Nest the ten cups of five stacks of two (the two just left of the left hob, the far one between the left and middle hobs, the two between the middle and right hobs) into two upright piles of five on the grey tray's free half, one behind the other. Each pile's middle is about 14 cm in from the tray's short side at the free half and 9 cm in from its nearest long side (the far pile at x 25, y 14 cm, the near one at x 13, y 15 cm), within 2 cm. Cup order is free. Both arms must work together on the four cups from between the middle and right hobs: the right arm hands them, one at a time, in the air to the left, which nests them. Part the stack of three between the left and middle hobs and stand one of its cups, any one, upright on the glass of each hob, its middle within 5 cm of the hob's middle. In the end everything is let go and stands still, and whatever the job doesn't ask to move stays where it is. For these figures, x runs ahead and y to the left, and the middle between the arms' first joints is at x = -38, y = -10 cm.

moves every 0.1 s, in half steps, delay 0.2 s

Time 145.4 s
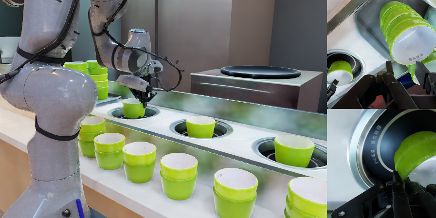C515 R478575550502593537412484544006e450454434 L388512578529592526475481595040e276452486

R496522493
R497516495
R497510495
R499508494
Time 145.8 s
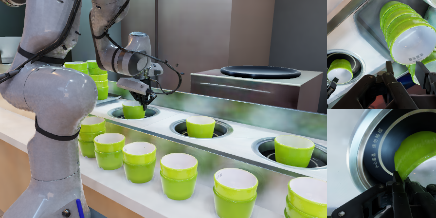C515 R478578550502593537412484544006e451455435 L388512578529592526475481595040e276452486

R499506494
R497506495
R497506495
R497506495
R499504496
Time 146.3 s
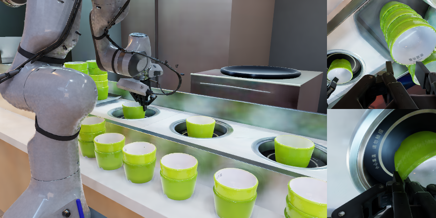C515 R478579549502593538412484544006e451455436 L388512578529592526475481595040e276452486

hold
hold
hold
hold
